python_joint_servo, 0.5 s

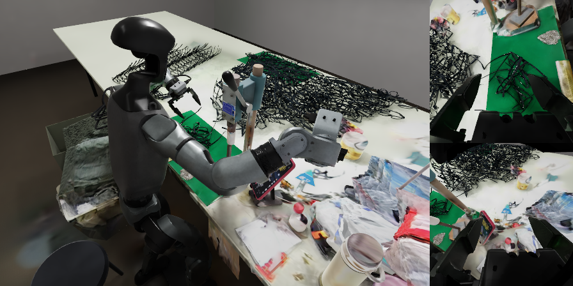R joints -38 -82 -18 25 23 49 83, 307 -341 256, 67 42 -61, 48 -87 -7, 82. L joints -10 60 18 -26 -13 18 -80, 234 159 138, 26 -69 -67, -95 -6 -30, 82. Camera -157 -570 665, 43 62 -65, 82 -57 0
right.servo_j([-0.662, -1.426, -0.319, 0.431, 0.410, 0.861, 1.451])
right.gripper.move(0.082)
left.servo_j([-0.177, 1.055, 0.310, -0.448, -0.235, 0.319, -1.405])
left.gripper.move(0.082)

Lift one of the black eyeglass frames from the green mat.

left.servo_j([-0.370, 1.188, -0.099, -0.273, -0.202, -0.120, -1.392])
